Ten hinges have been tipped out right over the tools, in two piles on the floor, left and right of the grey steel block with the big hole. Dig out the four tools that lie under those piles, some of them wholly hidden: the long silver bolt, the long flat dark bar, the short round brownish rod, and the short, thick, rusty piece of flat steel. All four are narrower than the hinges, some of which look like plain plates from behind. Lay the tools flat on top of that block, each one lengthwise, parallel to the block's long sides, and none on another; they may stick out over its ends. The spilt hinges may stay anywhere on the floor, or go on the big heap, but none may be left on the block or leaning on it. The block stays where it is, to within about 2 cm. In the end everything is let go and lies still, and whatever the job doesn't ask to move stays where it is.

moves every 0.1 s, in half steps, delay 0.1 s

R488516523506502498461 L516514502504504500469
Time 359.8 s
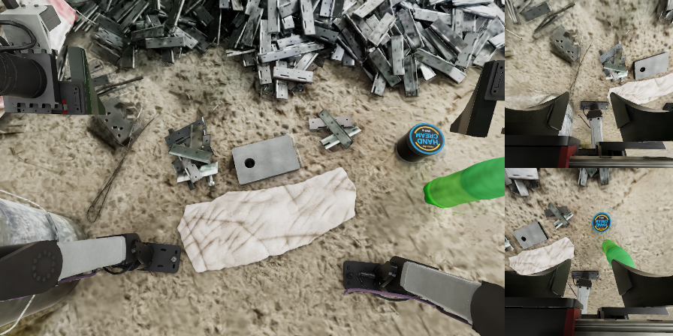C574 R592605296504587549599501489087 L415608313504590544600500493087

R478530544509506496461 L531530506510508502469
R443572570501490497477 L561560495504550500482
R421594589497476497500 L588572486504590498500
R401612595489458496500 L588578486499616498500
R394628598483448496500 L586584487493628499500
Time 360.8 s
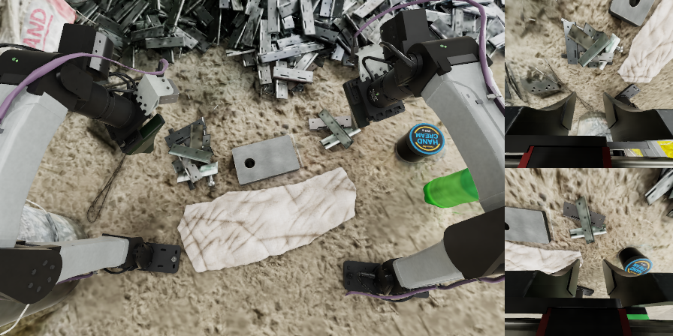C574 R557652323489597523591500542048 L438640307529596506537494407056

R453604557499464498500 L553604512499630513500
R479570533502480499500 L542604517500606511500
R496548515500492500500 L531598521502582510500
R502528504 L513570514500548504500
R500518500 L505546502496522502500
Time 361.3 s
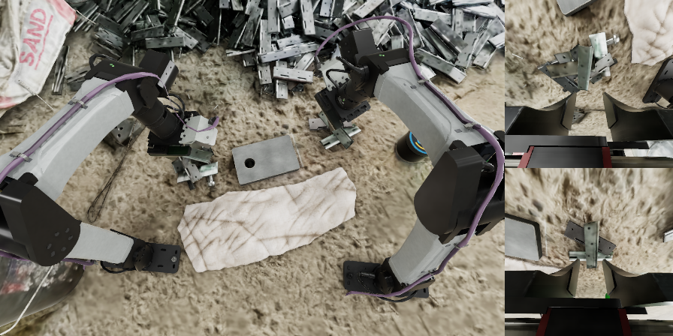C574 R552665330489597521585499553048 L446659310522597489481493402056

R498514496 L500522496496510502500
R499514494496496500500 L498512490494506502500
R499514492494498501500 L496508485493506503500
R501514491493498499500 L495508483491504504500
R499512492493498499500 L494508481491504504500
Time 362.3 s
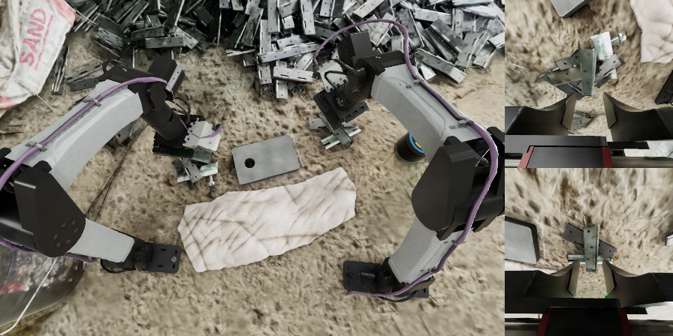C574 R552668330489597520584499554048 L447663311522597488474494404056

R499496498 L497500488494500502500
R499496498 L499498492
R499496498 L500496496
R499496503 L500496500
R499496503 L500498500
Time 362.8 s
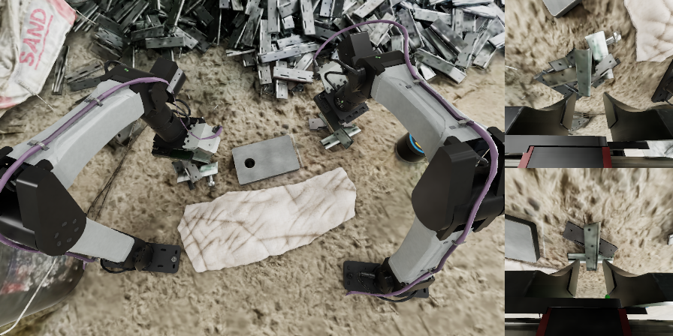C574 R553668329489598519584499554048 L446663309520597485474490404056

R499496503
R497496503
R497496503
R497502528521502508500 L507496512509502496500
R495508548541506515500 L515494520517502495500
R495532528531502511500 L514512518513502494500
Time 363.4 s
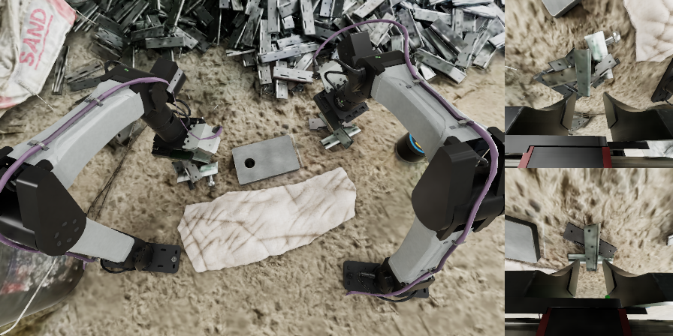C574 R552669330488597521584499554048 L446663309520597485474490404056

R498534510518500505500 L512528517509502496500
R497510519515500504500 L509520520509500496500
R496506517513502505500 L510512522509500496500
R498506516512502503500 L510506522509500496500
R498506516512502503500 L509506520509500496500
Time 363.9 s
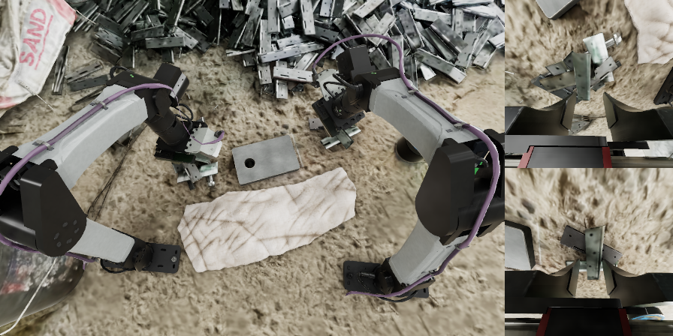C574 R552674329486596524584499554048 L447666309520597485473491404056

R498506516512502503500 L508506518507500497500
R498504516512502503500 L507506517507500497500
R498504516511502504500 L506504515506500498500
R498504516510502502500 L504504509
R498504516508500503500 L502502506
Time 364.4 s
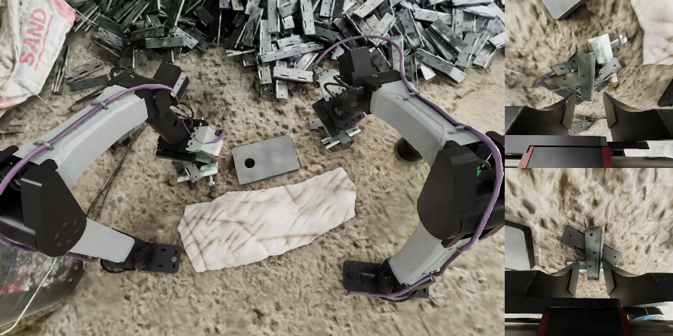C574 R552674329486596526584498554048 L448667310521597488473494404056

R498504516508502503500
R498504516508502503500
R498506516508502503500
R498506516508500503500
R497504514507500501500
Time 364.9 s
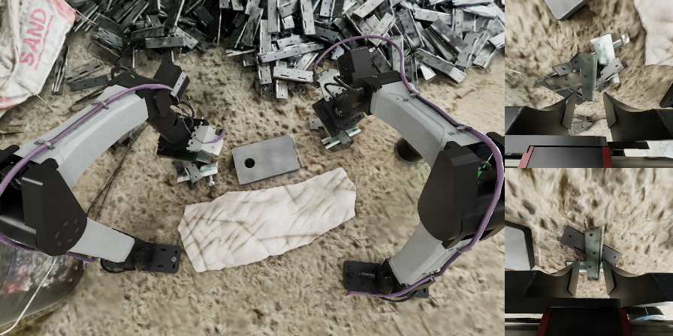C574 R552674330485595528584497554048 L448667311521597489473495404056

R498504510
R500504504
hold
R501502497
R502502495
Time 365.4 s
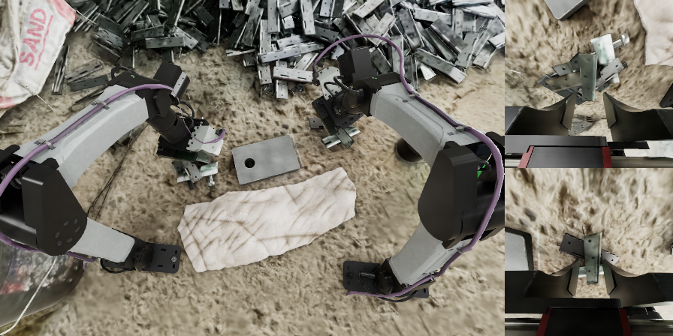C574 R551674332485594531584496554048 L448667311521597489473495404056

R502502495
R502502495 L503514507502498499500
R502504495 L507528517
R502502495 L505538511
R502502495 L500544500
R502502495 L498528496
R502502495 L501514502
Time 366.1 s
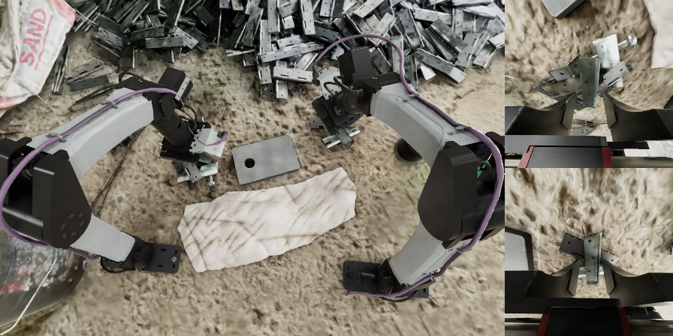C574 R551674332485594531584496554048 L448672311521597488473494404056

R502502495 L502510504
R502502495 L502510504
R503502497 L502510504
R501502497 L502510504
L502510504
L502510504
L502510504
L502510504
L501510502
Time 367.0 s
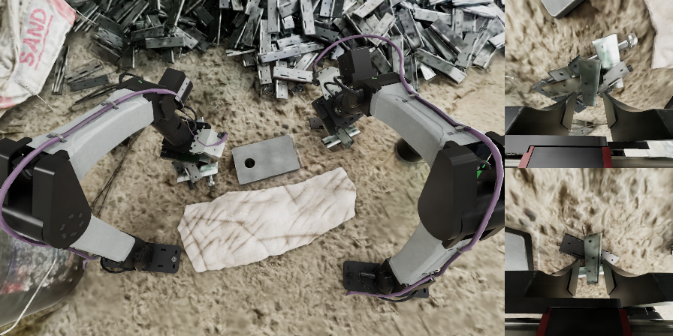C574 R551675332485594531584496554048 L448672311521597488473494404056

L502510504
L502510504
R504506494497502499460 L502512504502500499460
R505510491495502498460 L502514506504498498460
R502506484491502499468 L497506488496498502460
R500500476489502500470 L494498481493498503469
R503464471487498499470 L490456478493492505469
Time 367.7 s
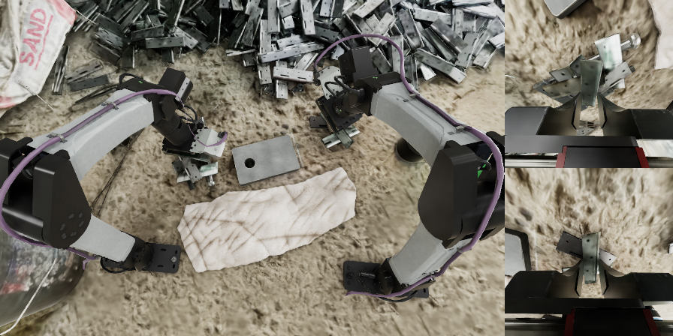C574 R552674332486594531584495553030 L448673312521597489473495404032

R503426466487494499470 L486414473494484507469
R524394448486486497490 L449382452498456512490
R541368439490478498490 L415358439508432514490
R570388415493472494490 L376386419513412516490
R593408397494468492490 L349432406511398521490
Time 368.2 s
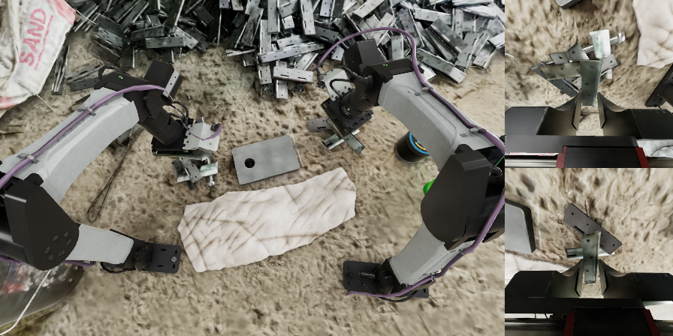C574 R559664321489598515581500559030 L441657307521598499497499400032

R601462400496468486490 L347512409505396522490
R601512406495470483490 L360560428504398520490
R572554439496478486490 L405592461504418515490
R545572474502484488490 L444600496507438512490
R522554510512488493490 L475578517512466508490
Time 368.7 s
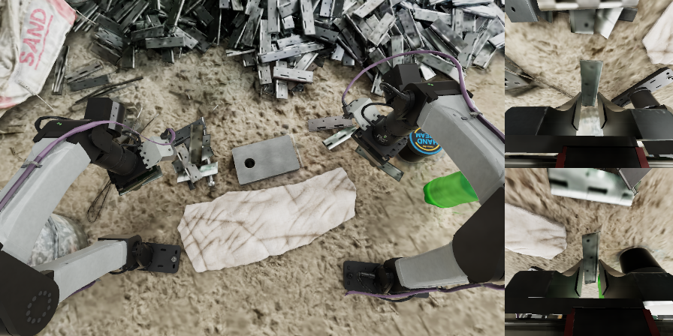C574 R575669300493600499573505568030 L417670288508600500552496415032

R512540528517492495490 L488558523511482506490
R510524522514496496519 L490528517511488504521
R508512509509496496519 L490510507506490504521
R505464502504492500518 L491460495502486504519
R500422496503486503500 L493420483497478503500
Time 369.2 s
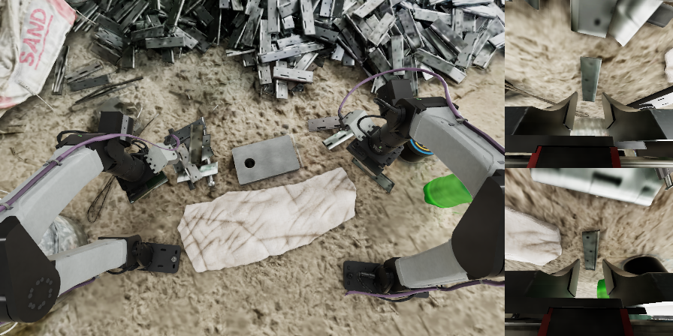C574 R575675300494600500571505570048 L417678288507600500557496418052

R466396523503458512506 L508378509503456503511
R433382553504430520505 L527352536512436503511
R399412583505408526500 L557382576519418503506
R372458588497394529500 L580424600522408501500
R374500581491400525500 L596468607516398502500
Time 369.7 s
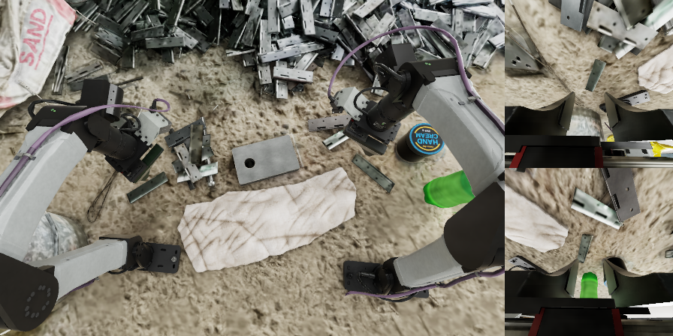C574 R566659313487599501545505589053 L423658299506599512576503436062

R382510579493408525500 L599488614519392503500
R405512572500430520500 L607492626526394504500
R422518562505448517500 L611494637532398504500
R453524538505472511500 L592506623529422503500
R475526524504488509500 L571520604527444502500
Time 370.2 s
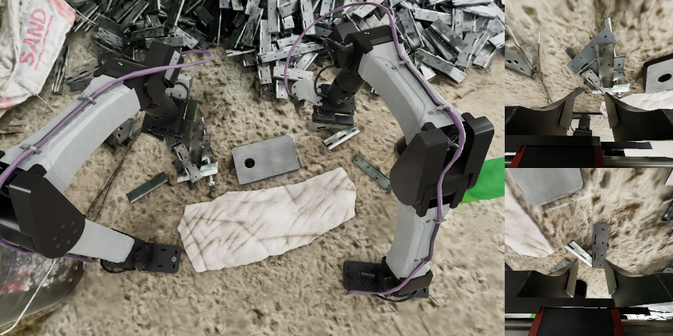C574 R546666331480597490498510599053 L448660322494598517599509487062

R485512515506494508500 L531528563519466503500
R485502515508496509500 L510528537512482503500
R482498514508496508500 L500512526512490502500
R482498510508496508500 L498504520510494502500
R484498509508496508500 L496500517508496503500
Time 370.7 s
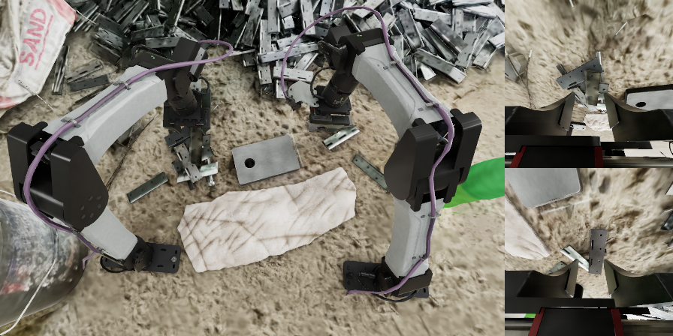C574 R546668331480597489497510599053 L452666327491598519600510498062

R484498509506496508500 L496500515508496503500
R487494510505498507500 L496500515508496503500
R491490508506498504500 L495500513508496503500
R494490507 L496498511505496502500
R498490505 L497498508
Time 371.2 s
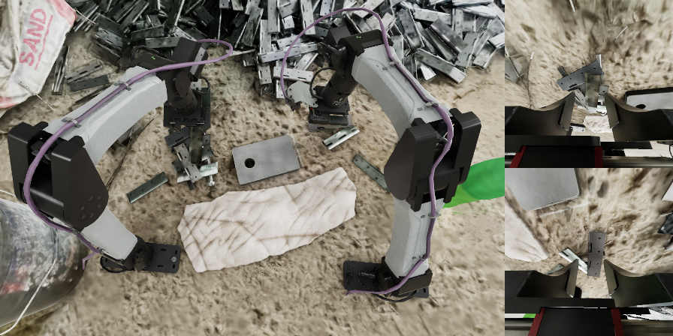C574 R545669332477597490496509600053 L452666328490597521599510499062

R499492503 L498498505
R498490501 L500498504
R500492500
R500492500
R500492500
R500492500
R500492500
R500492500
R500492500
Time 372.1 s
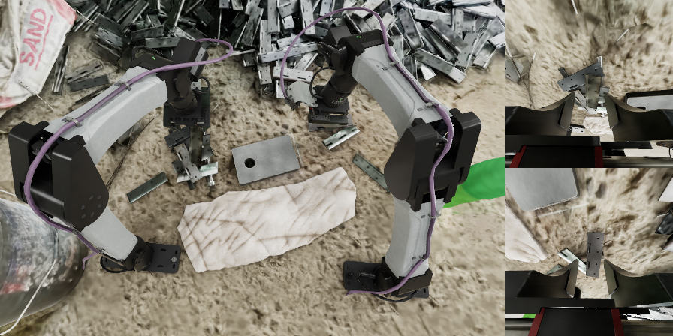C574 R545669333477597491496508600053 L452666329489597522599511500062

R500496500
hold
hold
hold
hold
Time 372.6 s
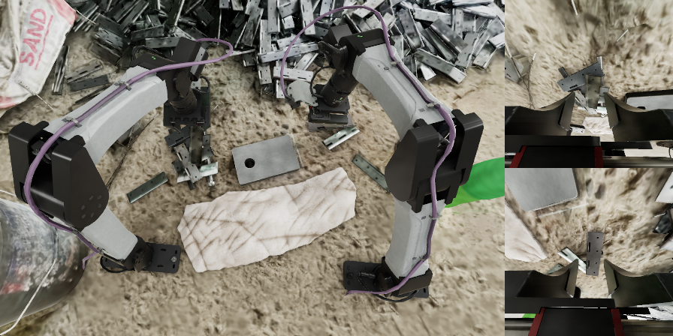C574 R544668333477597492496507600053 L452666329489597522599511500062

hold
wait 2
R491500508502510499505 L511520515501506487492
R479500518504520498505 L520540531502512475492
R480522524504518498500 L518552521500510480495
R484544529504512498500 L506558499496506491500
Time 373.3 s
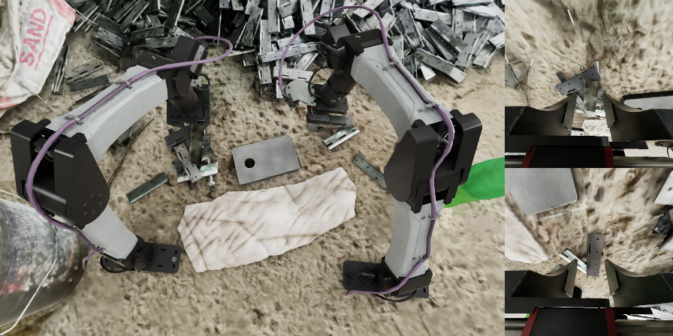C574 R542667333476597494499506600058 L453669333495597524600506500055

R495560518499506498500 L504544485495504498500
R502572504495504498500 L505526487497504497500
R507570495490504498500 L505514491498504496500
R506560493490504498500 L505512491498504494500
R503546501493504499500 L503514488496504495500
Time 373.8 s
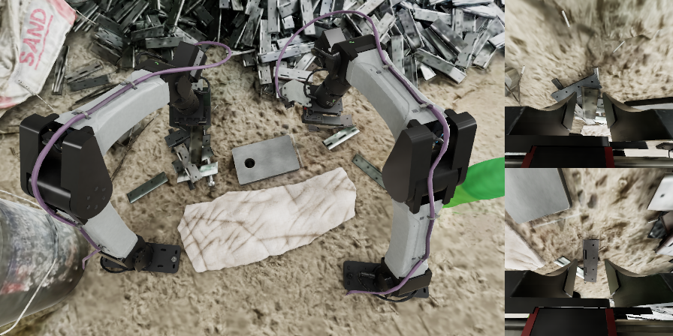C574 R541671335476597496499504600058 L453673333495597524600506500055

R504542500492504497500 L503512488497504497500
R506542498490504498500 L503510488
R505542496490504498500 L504504494
R503536497492502497500
R501522497
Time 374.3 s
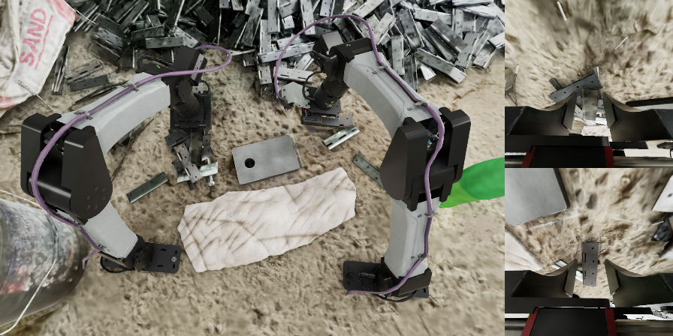C574 R541675335476597495499505600058 L453674331495597522600505499055

R502508499
hold
hold
R504504500499502498460 L500500500500500500460
R506506499499502498460 L500502500500500500460
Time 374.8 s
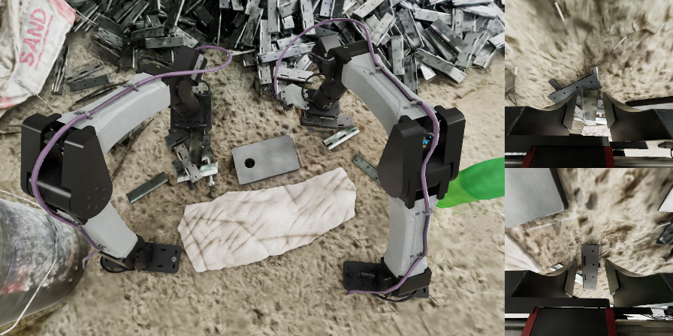C574 R541676335476597494500507600050 L453675331496597522600505498046

R508500492497502497460 L499496492497500499462
R508492488494500496464 L496490485494500501464
R510450489498506496464 L496452480494498501464
R513406490500514496464 L494414476494498501464
R543380479509536496490 L466384456495496498490
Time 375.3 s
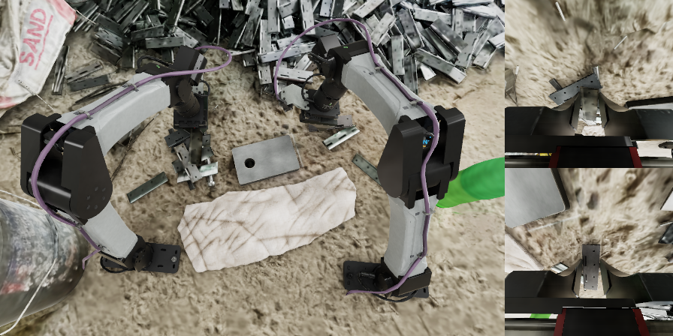C574 R541675334477597492503509600037 L453673330495598520600505498036

R572364469521558498490 L439366439496494495490
R604386438522574495490 L404390415496490495490
R619408431526584495490 L375430402492488497490
R626450428525588493490 L360478388487486499490
R631484424523590492490 L363500389484488498490
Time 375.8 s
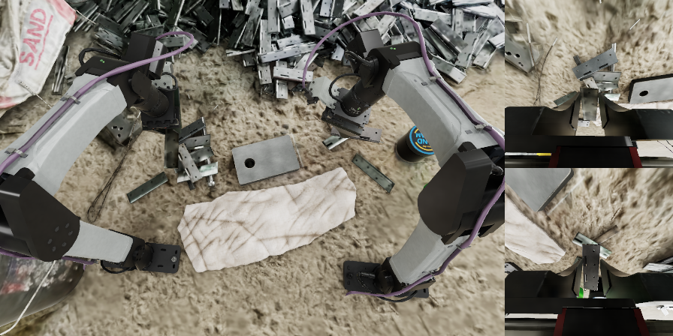C574 R559661318479598505543505590037 L435657319497598521600501506036

R607524445518574492490 L377530416493486499490
R582548467518558492490 L390554441499486498490
R544552496515532494490 L428578465499490498490
R524546509513516494490 L460588493501494497490
R516516517513508494519 L486568508
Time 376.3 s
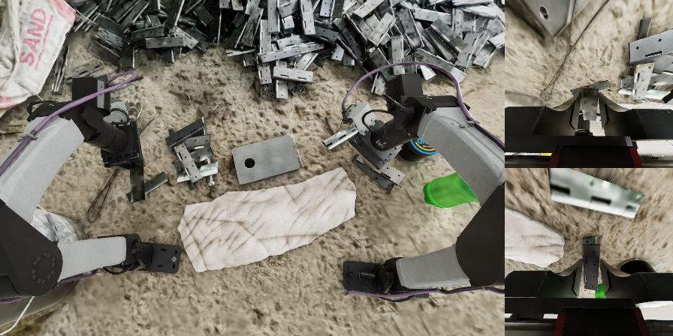C574 R573673304484598508571505571037 L415668303496599511598502519036

R514504512508508494519 L496556511504500498490
R514458503503524492517 L500532504501500497519
R514416496501540493500 L500516496495498498519
R507398512504576489500 L503464486494490496518
R500388526512606486500 L506420478493482494500
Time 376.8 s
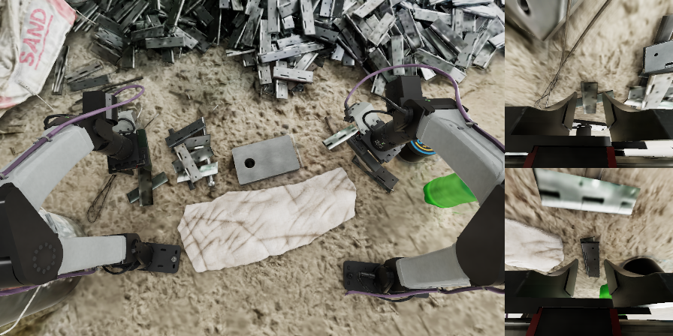C574 R573670305487599511582504557055 L415677302497599512598501518055

R496414530511626484500 L535374500505466487500
R489438529507638486500 L562344523518450481500
R486458532504642485500 L608386547529442477500
R486476539503646486500 L644442560531442476500
R485492541503646486500 L638510547517456479500
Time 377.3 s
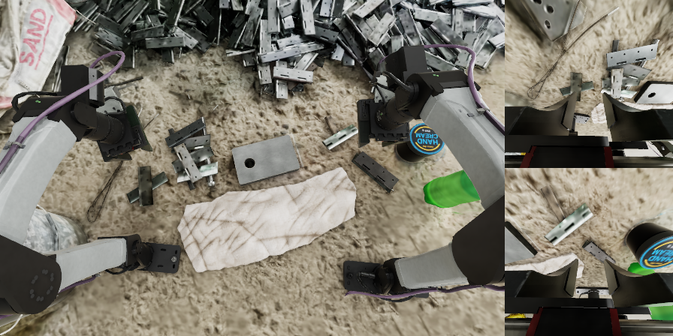C574 R569660313506598518598497482055 L428657309502597525593489536055

R484496544503646486500 L609544551513464486500
R485508550507632486500 L555560537503474492500
R486520554510618487500 L522560525499484498500
R491530534507576491500 L502532521502490499500
R496530521507540495500 L500512520504492500500
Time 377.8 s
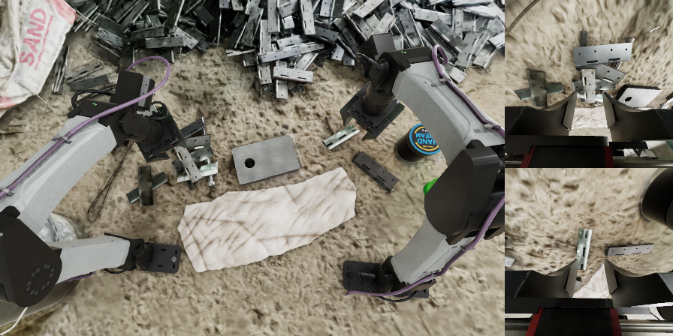C574 R563667323519598507560494420055 L442666313506596526588482544055

R503512512507516495500 L500502515504494500500
R505500511507506495500 L498502512503494501500
R506496508506502493500 L498502510503494501500
R507496506504502494500 L497502508501494502500
R508496503504500494500 L497502508501494502500
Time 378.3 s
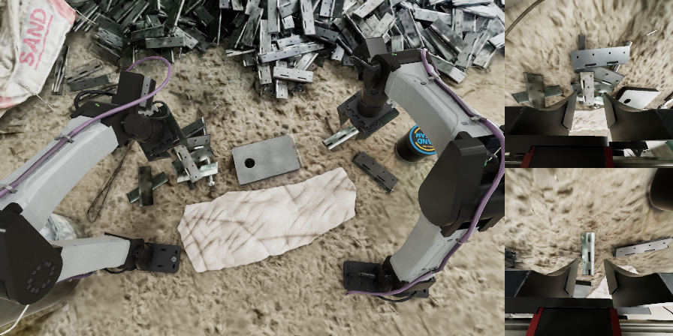C574 R562669324519598507554496416055 L442666314507596528588481544055

R508496503504500494500 L498502505
R508496503502500495500 L495500504
R507494501 L495498504
R505494502 L497498503
R503494501
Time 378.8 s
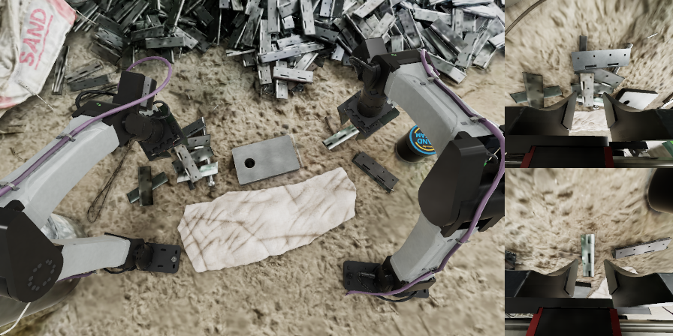C574 R563669324521597508554495416055 L442666314506596528587482546055

R501494502
R500494500
R498494501
R498494501
R498494501
R498494501
R498494501
R498494501
R500494500
R499516518504500500500 L502522519506496493500
R497538534508500503500 L503544538511492484500
R498550525507500501500 L499558522507494491500
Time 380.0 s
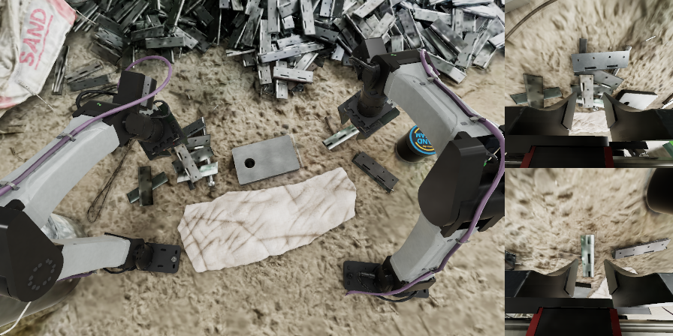C574 R563669325521597509554496416055 L442668317506595531586480546055

R498562510500500500500 L495564493498496496500
R501558497 L501540487
R502548495 L503522492
R501536497 L503512497
R500532496 L501512493
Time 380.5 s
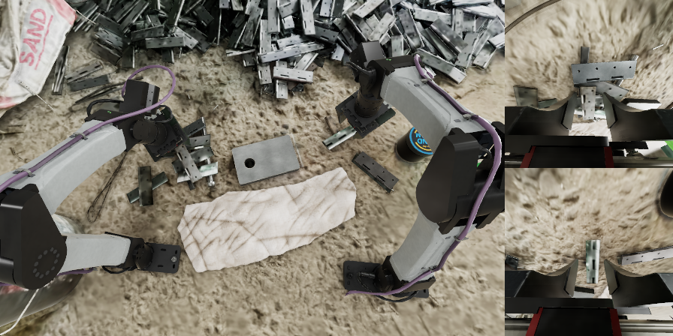C574 R563673327521597511554498416055 L441674318506595532585479547055

R502532495 L502512488494500496500
R501532493 L501514487494500496500
R501528493 L501512487495500498500
R500518496 L502508488
R500506500 L502502495
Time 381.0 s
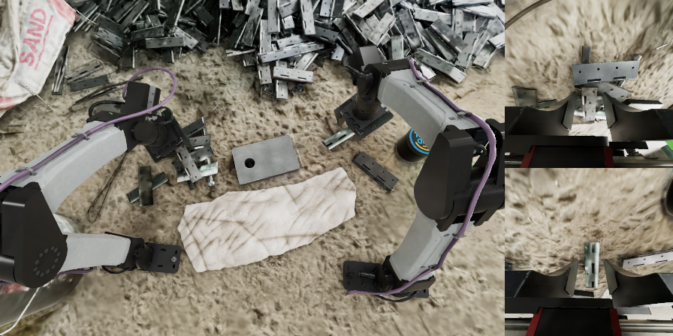C574 R563677326521597509554496416055 L441676317506595530585480548055

hold
hold
hold
hold
hold
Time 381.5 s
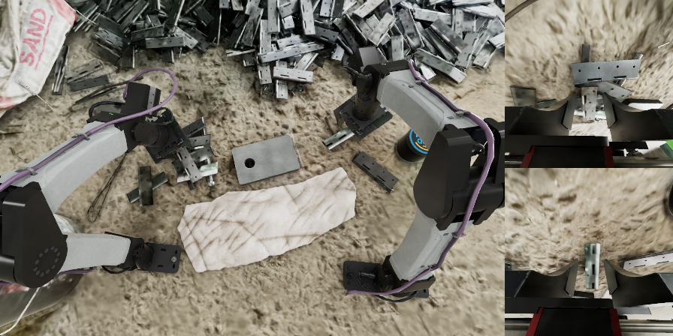C574 R563677326521597510554496416055 L442676317507595530585479548055

R502502499501500502460 L500502500500500500460
R502504499501500502460 L500504500500500500460
R503496492498500501462 L494502487494500502461
R503488486494498501470 L492498475489500505469
R503440488497486499470 L489458465486514508469
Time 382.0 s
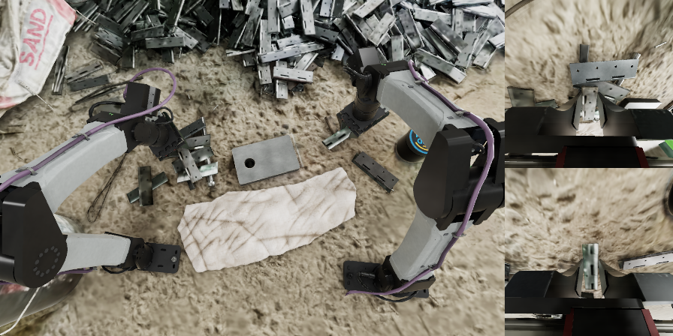C574 R563677326522597509554496416031 L442676317508595531585478548032

R506394489501472497470 L486418458484526509469
R526366476514444498490 L460386452485554515490
R545348468530420498490 L436366452489576516490
R568380440535402496490 L393410444491594524490
R584430433534396494490 L364464428488604533490
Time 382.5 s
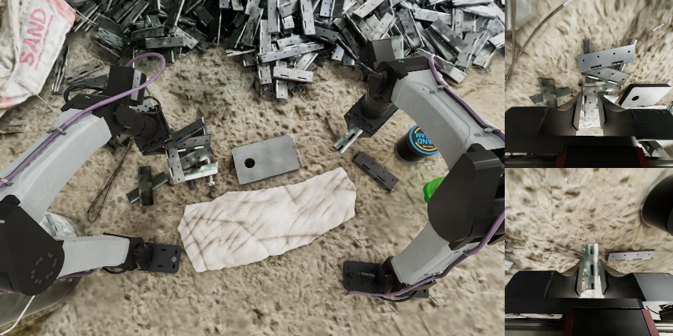C574 R567664321520596518572498431031 L436663314507597524594486530032

R576504443525410493490 L383536435486592534490
R560548461522424495490 L412580457492578532490
R529558492515450500490 L452580475494552522490
R509548511514470503490 L473562498502530514490
R498514527515482504520 L483530507502516510520
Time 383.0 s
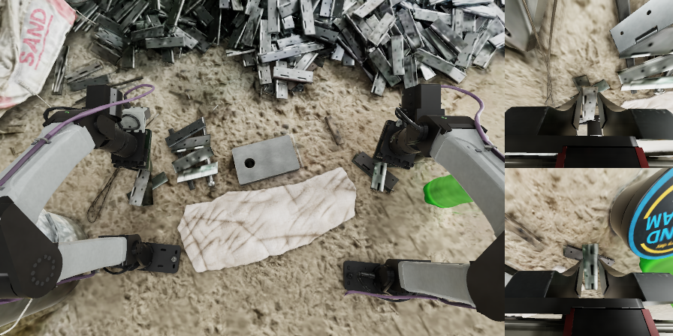C574 R581672302513596525593496464031 L419672302503599512599498490032

R496504521511488504520 L487514499499510509520
R488458507501482506518 L493466488495514504518
R478420499495476509500 L500430476492520497500
R439410531485448511486 L528400503493554488500
R403414564480424513486 L554380529497584477500
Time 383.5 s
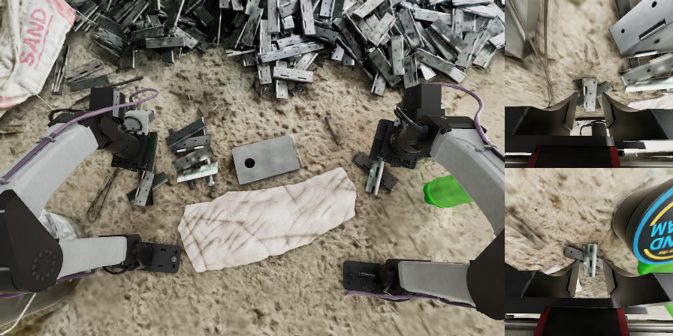C574 R580667305510596526596497473045 L419670303504599511598498480051

R373454585476408510491 L581408557496606471500
R367488581473404509500 L600452561489618470500
R388516564479422507500 L603496556483614475500
R407524562487438506500 L599508558484604479500
R447528538495464504500 L581516557495580483500
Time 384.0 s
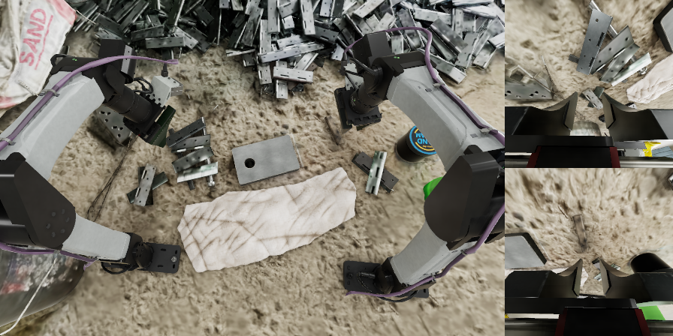C574 R558666325498598518598498520036 L434660320523597505571487431051

R474530526501484502500 L566524557503558486500
R490514511503494503500 L534530523496532491500
R494504511504496505500 L513532505494514496500
R495502509502496506500 L509518501497506497500
R494502507502496506500 L508508499498506496500
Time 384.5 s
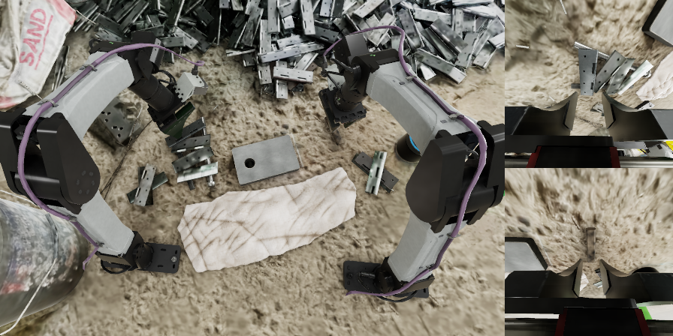C574 R553670328497599516596498529036 L442667328528596496551482416051

R494502507502496506500 L507506495498506496500
R494502507502496504500 L508504492497506497500
R495500504502496504500 L507504491495506498500
R494500502502496504500 L508502492497506497500
R494500502 L505502491497506497500
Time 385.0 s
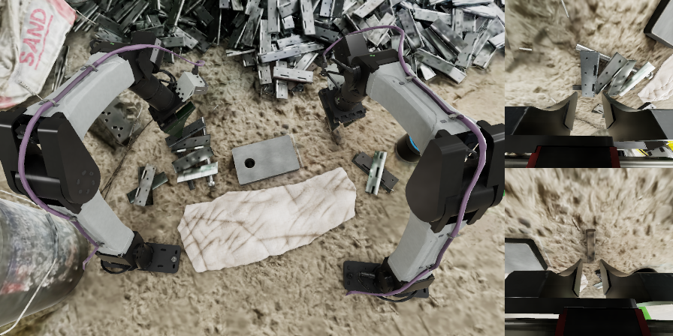C574 R553670329496599517596499530036 L442668329529596497550482415051

L505502491497504497500
L503502492
L501502493
L499502494
L499500494
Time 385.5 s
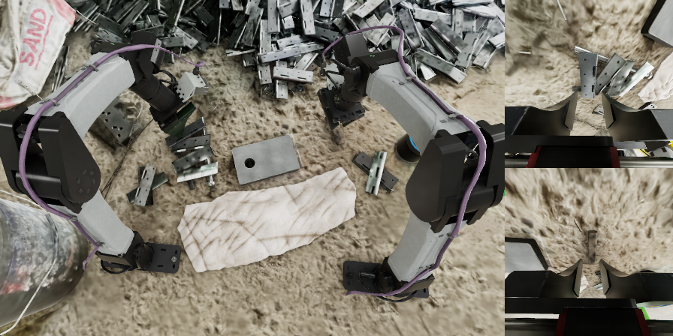C574 R552671329495598517595500531036 L442668329530595496548481414051

L499498494
L499498494
L500498496
hold
hold
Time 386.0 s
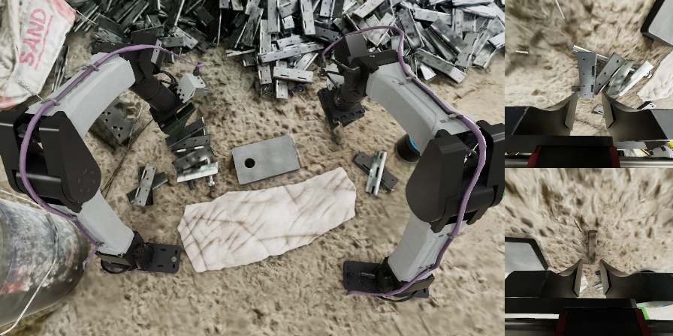C574 R552671329495598517595500531036 L442668328530595495548480415051

hold
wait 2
R506520515 L504522509
R512544528503502501500 L509546520500498500500
R508554518500500500500 L507556512
R503558503 L503556507502500499500
